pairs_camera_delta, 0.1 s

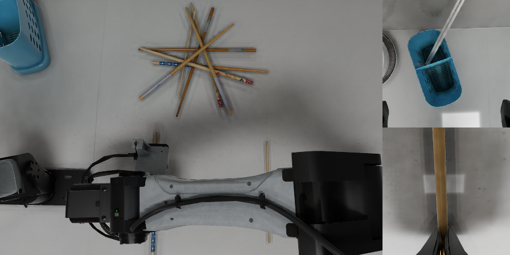R -72 139 682, 1 18 98, 100 1 -1, 6. L -338 -207 464, 3 -28 96, 100 4 -2, 98. Camera 712, -1 -18 -98

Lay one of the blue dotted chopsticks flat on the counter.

R: position x=+2 y=+1 z=+0 rotation rx=-0.2 ry=+0.4 rz=+0.0 grip=-3 | L: position x=+0 y=+0 z=+0
